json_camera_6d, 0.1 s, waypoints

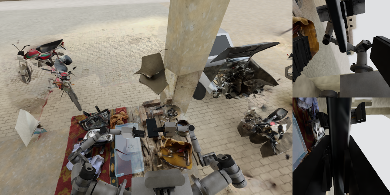R 70 265 997, -100 6 2, -6 -70 -71, 9. L -26 291 972, 100 7 -4, 0 -56 -83, 72. Camera 1206, -1 -70 -72
{"right": {"position": [0.070, 0.265, 0.997], "rotation": [0.029, 0.707, -0.707, -0.062, -0.705, -0.707], "gripper": 0.009}, "left": {"position": [-0.026, 0.291, 0.972], "rotation": [0.079, -0.829, 0.553, 0.000, -0.555, -0.832], "gripper": 0.072}}

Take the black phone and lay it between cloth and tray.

{"right": {"position": [0.071, 0.265, 0.996], "rotation": [0.026, 0.711, -0.703, -0.062, -0.700, -0.711], "gripper": 0.000}, "left": {"position": [-0.027, 0.257, 1.002], "rotation": [-0.084, -0.728, 0.680, -0.046, -0.679, -0.733], "gripper": 0.072}}
